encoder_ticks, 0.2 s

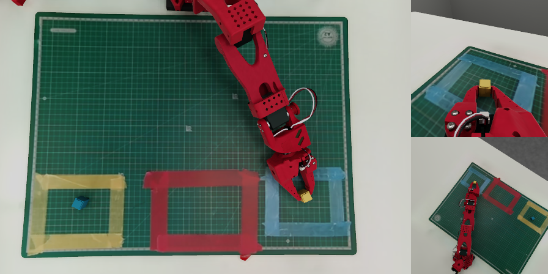R joints -30 82 -64 5 92, 358 214 16, 80 46 -39, 50 -87 -1, 16. Camera 291 23 420, -6 2 -100, -3 100 2
1708,2977,1325,2105,3098,16

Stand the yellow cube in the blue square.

1708,2979,1322,2105,3098,2
